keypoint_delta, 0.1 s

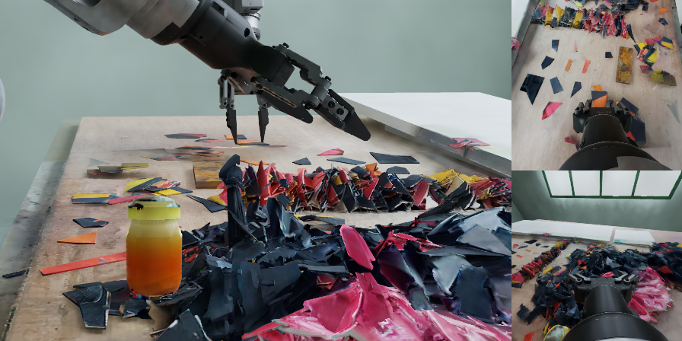R 76 115 777, 75 58 33, 40 0 -92, 102. L -9 245 1522, 9 94 -33, -96 0 -27, 46. Camera 284, 0 20 98, 100 -1 0

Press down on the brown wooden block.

L497498491502500501494500496
